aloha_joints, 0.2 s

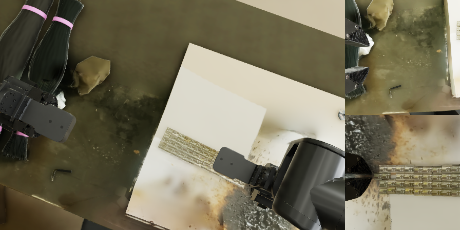R joints -71 -42 106 -110 -59 67 1, 310 -185 40, 0 0 -100, 98 -22 0, 4. L joints -29 70 -53 -123 -18 34 -73, 344 292 150, -1 -8 -100, -98 22 0, 36. Camera 285 9 977, 15 3 -99, 23 -97 0
[-0.513, 1.213, -0.926, -2.141, -0.306, 0.598, -1.274, 0.34, -1.232, -0.731, 1.846, -1.919, -1.031, 1.177, 0.013, 0.04]

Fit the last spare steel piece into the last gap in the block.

[-0.513, 1.213, -0.926, -2.141, -0.306, 0.598, -1.274, 0.34, -1.225, -0.709, 1.833, -1.906, -1.047, 1.188, 0.000, 0.02]
